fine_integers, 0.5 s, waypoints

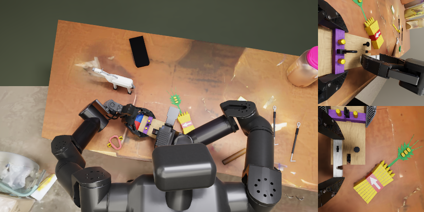R 292 1 42, 20 -8 -98, -34 -94 1, 91. L 338 76 25, -30 -81 -51, -94 35 0, 92. Camera 13 58 1315, 32 -1 -95, -1 -100 1
29173,134,4194,30289,-5368,3316,9146,33803,7635,2542,12493,-17980,7147,9209

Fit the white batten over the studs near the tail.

29130,188,3824,30318,-5272,3319,4993,33793,7605,2565,12439,-17935,7196,5150
